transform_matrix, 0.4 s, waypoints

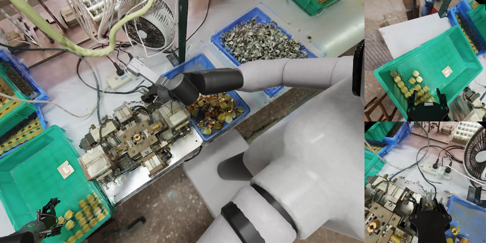R 463 213 84, 58 27 -76, 41 -91 -1, 39. L 246 684 77, 24 11 -96, 89 -41 18, 70. Camera 110 279 736, 26 -17 -95, -55 -83 0
right matrix: 0.698 0.414 0.584 0.463 0.310 -0.910 0.275 0.213 0.645 -0.011 -0.764 0.084; gripper: 0.039
left matrix: 0.379 0.893 0.245 0.246 0.903 -0.414 0.114 0.684 0.203 0.178 -0.963 0.077; gripper: 0.070

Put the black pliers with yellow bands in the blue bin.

right matrix: 0.691 0.426 0.585 0.466 0.330 -0.905 0.269 0.210 0.643 0.008 -0.765 0.075; gripper: 0.038
left matrix: 0.382 0.892 0.242 0.246 0.901 -0.418 0.118 0.684 0.206 0.173 -0.963 0.078
